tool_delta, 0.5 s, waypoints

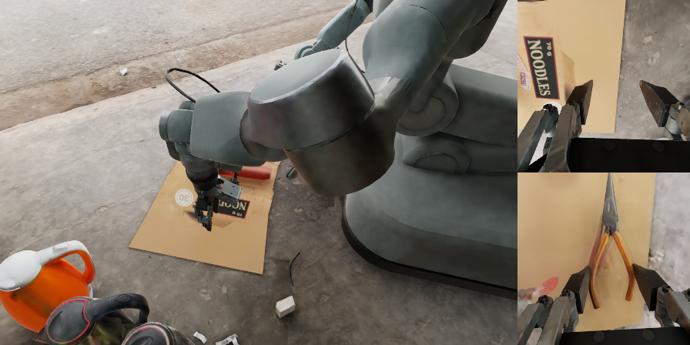R 60 822 1086, -37 93 6, 18 0 98, 51. L -121 672 464, 1 100 0, -19 0 -98, 56. Camera 869, 0 73 68, 100 1 0

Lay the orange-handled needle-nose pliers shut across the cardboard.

R491500520500500500458 L500500500500500500501
